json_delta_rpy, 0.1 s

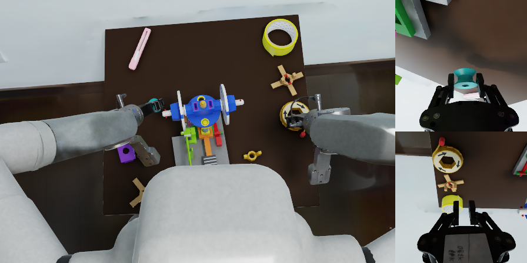R 360 -226 193, 38 5 -92, -12 99 0, 15. L 453 128 52, 49 -30 -82, -11 91 -40, 33. Camera 10 23 1291, 28 -1 -96, -3 -100 0

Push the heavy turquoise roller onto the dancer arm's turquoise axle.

{"left": {"position": {"x": -10.0, "y": -1.2, "z": 2.2}, "rotation": {"roll": -3.5, "pitch": 1.4, "yaw": 1.9}, "grip": 0.28}}
